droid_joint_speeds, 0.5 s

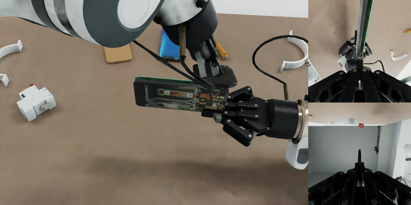R joints 15 13 -7 -141 103 92 25, 444 -76 148, 7 100 2, -100 7 0, 9. L joints -8 -3 -40 -114 -19 134 -125, 434 -73 271, 13 -41 -90, 99 5 12, 2. Camera 9 4 717, 62 4 -79, 7 -100 1

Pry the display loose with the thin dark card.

[0.00, 0.00, -0.01, 0.00, 0.00, 0.00, 0.00, 1.00, 0.01, -0.01, 0.01, -0.03, -0.01, 0.08, 0.22, 1.00]
